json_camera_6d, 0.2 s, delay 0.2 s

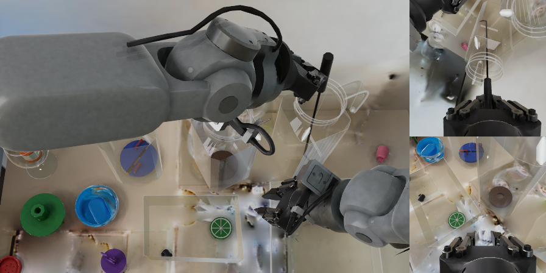R 107 125 910, -40 13 91, 52 -78 34, 31. L 176 -93 751, 60 -6 80, -64 -65 42, 14. Camera 962, 0 -40 -92
{"right": {"position": [0.107, 0.125, 0.910], "rotation": [-0.755, -0.606, -0.250, 0.517, -0.785, 0.341], "gripper": 0.031}, "left": {"position": [0.176, -0.093, 0.751], "rotation": [-0.491, 0.759, 0.427, -0.635, -0.647, 0.421], "gripper": 0.014}}

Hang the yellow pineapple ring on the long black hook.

{"right": {"position": [0.106, 0.125, 0.910], "rotation": [-0.755, -0.606, -0.250, 0.517, -0.785, 0.341], "gripper": 0.030}, "left": {"position": [0.173, -0.088, 0.789], "rotation": [-0.482, 0.776, 0.407, -0.639, -0.629, 0.442], "gripper": 0.040}}
